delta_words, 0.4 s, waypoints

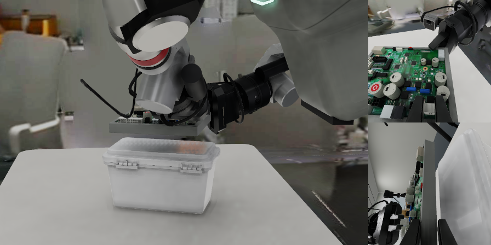R 30 284 1386, -81 26 -53, 8 94 33, 23. L -5 252 1246, 14 35 93, 99 0 -15, 14. Camera 492, 0 21 98, 100 0 0

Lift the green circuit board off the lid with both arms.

R up 2 near 1 tipaway 0 close 23 L left 1 up 2 away 1 tipaway 0 open 14
